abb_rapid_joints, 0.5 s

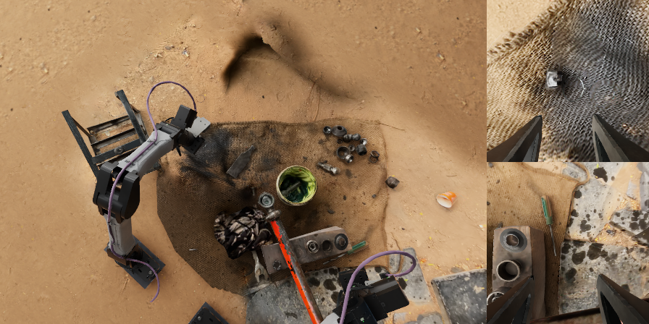R joints -23 108 108 -67 5 11, 401 -389 266, 33 -23 -92, -58 -82 0, 53. L joints 15 124 90 -40 3 14, 455 314 73, 27 1 -96, 2 -100 -1, 44. Camera 301 -58 1100, 20 16 -97, 63 -77 0
T_ROB_R: MoveAbsJ [-23.4,108.5,108.3,-66.9,4.6,10.7], vmax, fine, tool0;
T_ROB_R: g_MoveTo 53.2;
T_ROB_L: MoveAbsJ [15.2,124.4,89.6,-39.9,3.5,13.7], vmax, fine, tool0;
T_ROB_L: g_MoveTo 44.1;

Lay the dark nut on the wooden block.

T_ROB_R: g_MoveTo 52.4;
T_ROB_L: MoveAbsJ [16.9,126.9,92.3,-38.9,4.5,15.9], vmax, fine, tool0;
T_ROB_L: g_MoveTo 43.2;
